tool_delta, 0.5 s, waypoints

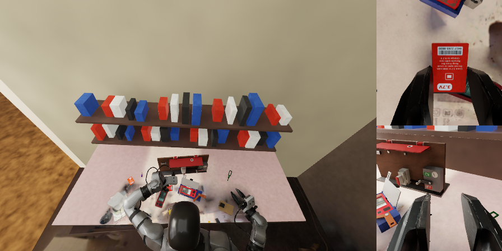R 290 838 293, -50 7 86, 87 1 50, 29. L -103 943 350, 27 96 2, 11 -2 -99, 33. Camera 1021, 2 72 70, 100 -3 0

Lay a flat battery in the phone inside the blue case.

R500500500500500500501 L581503522492499535490
